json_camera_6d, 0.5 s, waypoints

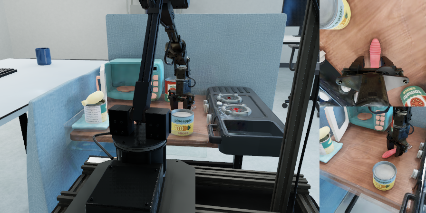R 66 8 819, -1 95 30, -77 -20 61, 36. Camera 302, 0 -94 -34
{"arm": {"position": [0.066, 0.008, 0.819], "rotation": [-0.641, 0.228, -0.732, -0.767, -0.198, 0.610], "gripper": 0.036}}

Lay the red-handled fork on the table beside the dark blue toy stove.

{"arm": {"position": [0.066, -0.073, 0.782], "rotation": [-0.643, 0.257, -0.721, -0.766, -0.212, 0.607], "gripper": 0.052}}
